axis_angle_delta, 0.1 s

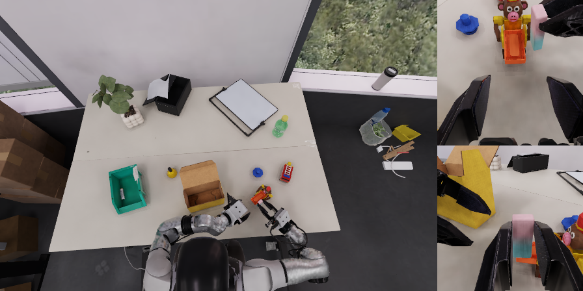R 236 -209 98, 76 65 -7, 65 -76 0, 19. L 227 -139 78, 45 -67 -59, -84 -54 -2, 54. Camera 69 -32 1002, 43 -1 -90, -2 -100 0

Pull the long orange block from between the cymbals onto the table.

right position: 0.4 -1.1 0.8; rotation: 0.16 -0.32 -0.93 3.1; gripper: 0.0
left position: 0.3 -0.9 -1.1; rotation: -0.35 0.64 0.69 1.3; gripper: 5.5
